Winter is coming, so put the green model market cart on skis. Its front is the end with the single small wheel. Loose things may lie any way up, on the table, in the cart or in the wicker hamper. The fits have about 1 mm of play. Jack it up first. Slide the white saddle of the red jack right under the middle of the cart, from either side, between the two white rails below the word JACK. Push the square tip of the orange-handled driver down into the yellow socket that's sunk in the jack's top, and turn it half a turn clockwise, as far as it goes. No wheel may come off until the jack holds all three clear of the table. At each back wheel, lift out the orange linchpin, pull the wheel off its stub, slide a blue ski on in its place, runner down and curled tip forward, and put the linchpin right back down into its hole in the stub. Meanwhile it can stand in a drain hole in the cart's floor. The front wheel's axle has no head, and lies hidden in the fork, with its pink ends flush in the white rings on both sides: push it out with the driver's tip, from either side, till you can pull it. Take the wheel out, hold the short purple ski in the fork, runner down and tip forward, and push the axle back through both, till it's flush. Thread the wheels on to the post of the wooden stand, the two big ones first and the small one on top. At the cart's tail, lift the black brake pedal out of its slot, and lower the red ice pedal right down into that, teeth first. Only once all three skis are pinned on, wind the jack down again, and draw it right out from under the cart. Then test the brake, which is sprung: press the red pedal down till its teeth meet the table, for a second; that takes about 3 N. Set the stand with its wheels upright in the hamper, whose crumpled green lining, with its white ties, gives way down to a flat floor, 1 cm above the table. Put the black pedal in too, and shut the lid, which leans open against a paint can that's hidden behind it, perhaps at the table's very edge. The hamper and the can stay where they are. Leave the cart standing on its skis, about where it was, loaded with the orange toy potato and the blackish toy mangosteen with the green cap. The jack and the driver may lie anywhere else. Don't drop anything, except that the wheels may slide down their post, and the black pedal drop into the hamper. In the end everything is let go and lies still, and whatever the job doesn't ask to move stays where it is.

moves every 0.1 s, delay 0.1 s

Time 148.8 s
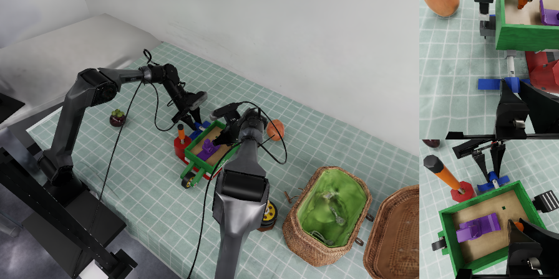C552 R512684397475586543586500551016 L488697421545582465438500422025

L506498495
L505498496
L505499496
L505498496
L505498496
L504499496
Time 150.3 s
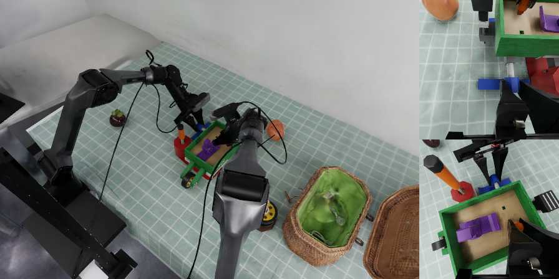C552 R512684397475586543586500551016 L490697419545582465438501422025

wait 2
L507499495
L514499489500500499490
L518500486
L521500484
L517500488
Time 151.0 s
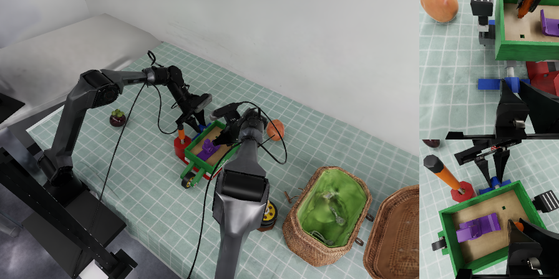C552 R512684397475586543586500551016 L492697417545582465438501422025

L511500493
L506500496
L505500497
L505500498
L505500498
L504500498
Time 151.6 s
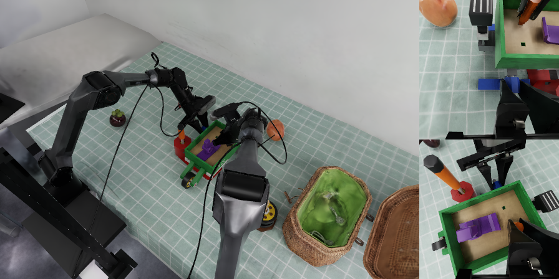C552 R512684397475586543586500551016 L495697415545582465437501422025

L503500499
L502500499
hold
hold
R500500500500500500514 L501500499500500500514
R500500500500500500512 L501500499500500500513
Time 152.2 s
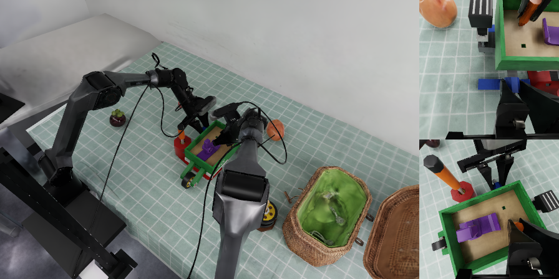C552 R512684397475586543586500551018 L495697414545582465437501422026

R500500500500500500507 L501500499500500500508
hold
L498501501
L498501501
L498501501
L498501501
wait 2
R500487500 L491491506
R500475499 L484480511
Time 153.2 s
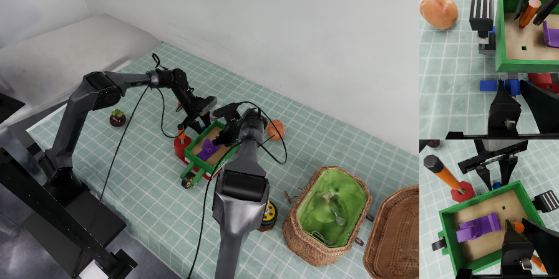C552 R512684397475586543586500551027 L496696414546582465438501422036

R504464495 L483468509500496504500
R509457490502500500500 L484459506499492506500
R519468469 L497453495500482510500
R529482451 L508451485501473512500
R534497439499500499500 L520452471502469511495
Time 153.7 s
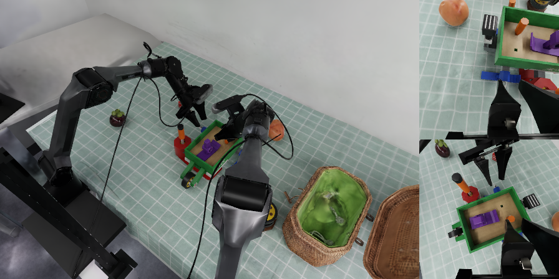C552 R515672390473586544586501551027 L492684417543585471450496414036

R534505436498499499500 L528454462502468509495
R532507438 L530465459503467507495
R529508438499499499500 L530474460503466507500
R522506451501500499500 L527488469504465506500
R516505462502500498500 L524496476505465505500
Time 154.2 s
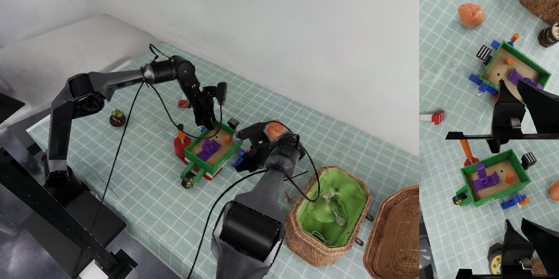C552 R528674364474587542586501550027 L503671400537593492492494400030

R508502480 L519507487504471503500
R505500492 L517513495504477501500
R503499499 L511509501503488499500
R503499500 L508502504503494498500
R502499500 L505497503503498498500
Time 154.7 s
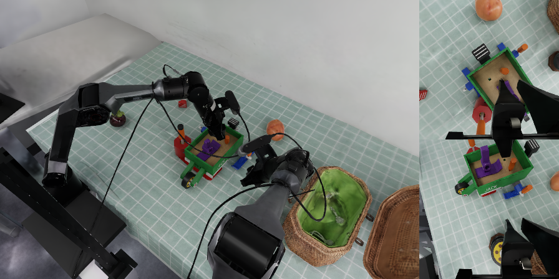C552 R530675356474587542586501551027 L508675394531595507526499403030

R503499500 L504497502
R502499501 L504497501
R502499501 L504497501
L503497501
L503497501
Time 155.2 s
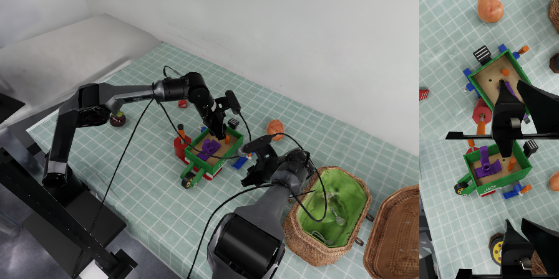C552 R531674356475587543586500551027 L509674394532594509527500404030

L502498501
hold
hold
hold
L504510501
L508520502
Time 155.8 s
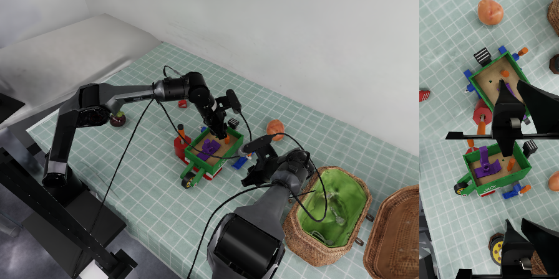C552 R531674356475587543586500551027 L510674394533594510527501404030

L510527505
L510530506
L505521505
L501511504
L498504503
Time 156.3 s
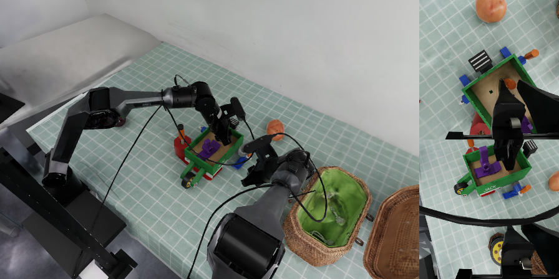C552 R531674356475587543586500551027 L514683395533594510527501404030

L497501503
L498501502
L497502502
L498501501
L498501501
hold
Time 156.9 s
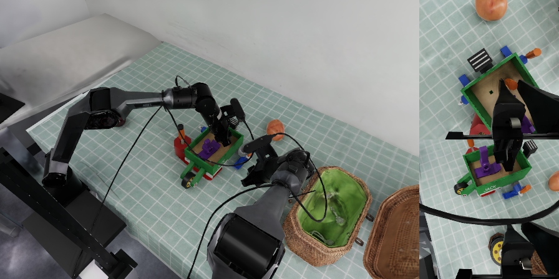C552 R531674356475587543586500551027 L513684395532594510527501404030

hold
hold
L501498500
L501498500
L501498500
L500498500
L501498500
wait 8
L499501500500500500479
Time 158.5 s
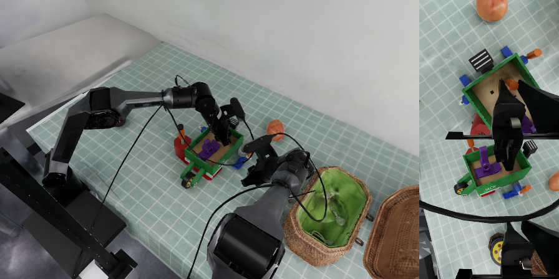C552 R531674356475587543586500551027 L513684396533594510527501404030

L499501500500500500479
L499501500500500500491
L499501500500500500492
L499501500500500500492
L499501500500500500493
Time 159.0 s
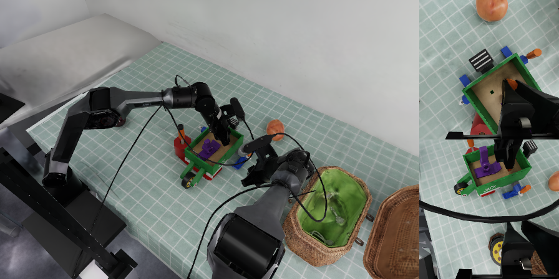C552 R531674356475587543586500551027 L513684396533594510527501404017

L499492499
L499483498
L497472500
L495464503
L483458514501499498490
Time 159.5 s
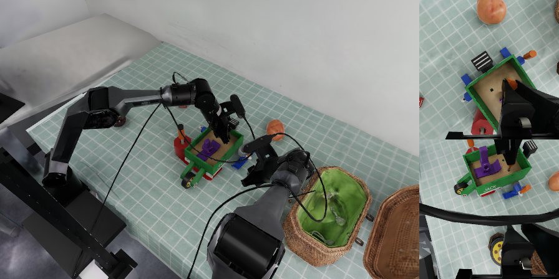C552 R531674356475587543586500551027 L513679396533594510527501404017

L471456524501498496490
L460474538502497498490
L453494546501497500490
L459523544501497503490
L466541539500498503490
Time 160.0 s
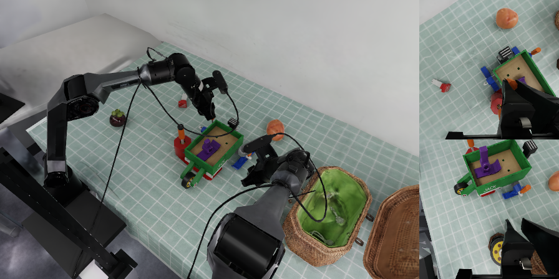C552 R531674356475587543586500551027 L499667410534593514530503405016

L480543524
L490537512500500500490
L499521503
L503509500
L504503499
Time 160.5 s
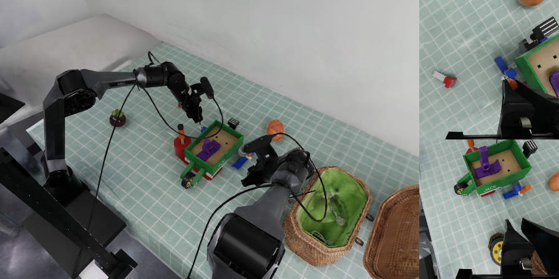C552 R531674356475587543586500551027 L490681418531594515532505405016

L503502499
L503502499
L503502499
L502502499
L502502499
L501502500
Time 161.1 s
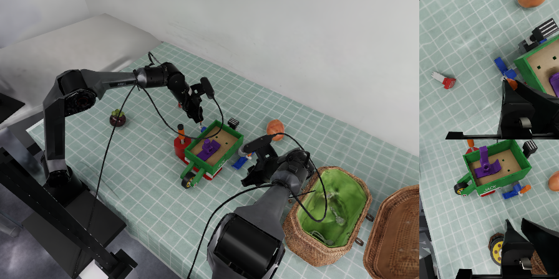C552 R531674356475587543586500551027 L491681418532594515532504405016

hold
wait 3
L501500499
L502502498
L502504498
L501507498
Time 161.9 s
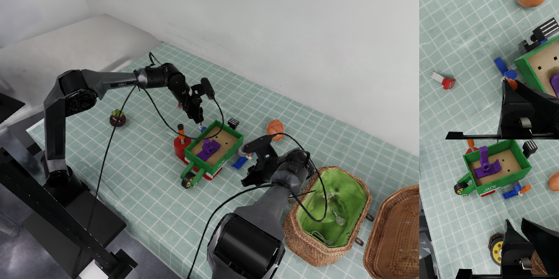C552 R531674356475587543586500551027 L491682418532594515532504405016

L501506497
L500505497
L500503497
L499502497
L499502497
L499502497
L499502497
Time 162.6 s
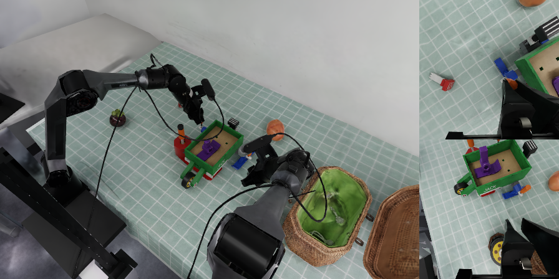C552 R531674356475587543586500551027 L491683418532593515532504405016

L500501498
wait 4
L500501501
L500502501
L499503502
L498504502
